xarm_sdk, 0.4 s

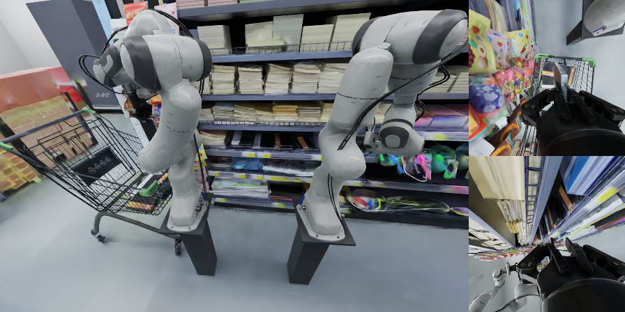R 322 -434 165, 62 70 -35, -23 -26 -94, 35. L 261 556 327, 0 -2 -100, -99 15 0, 14. Camera -526 -7 689, 80 11 -58, 10 -99 -6
right.set_servo_cartesian([322.4, -434.4, 165.0, -110.4, 0.1, -41.2])
right.set_gripper_position(339)
left.set_servo_cartesian([260.8, 555.9, 327.3, -179.9, -1.0, -98.4])
left.set_gripper_position(137)

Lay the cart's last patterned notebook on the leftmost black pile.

right.set_servo_cartesian([322.6, -434.5, 165.1, -110.4, 0.1, -41.3])
right.set_gripper_position(341)
left.set_servo_cartesian([279.4, 484.7, 338.8, -177.9, -0.3, -98.5])
left.set_gripper_position(4)
